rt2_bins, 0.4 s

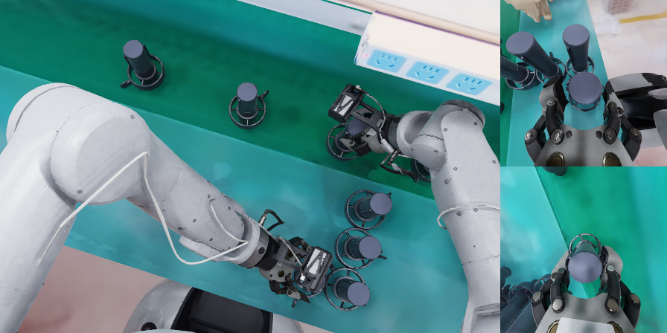R 540 -131 115, 16 47 -87, 95 -32 0, 52. L 222 -134 131, -13 -84 -53, -99 15 0, 68. Camera 231 -3 942, 20 6 -98, 30 -95 0

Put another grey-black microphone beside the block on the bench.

0 119 130 141 128 128 128 202 132 143 139 128 128 131 109
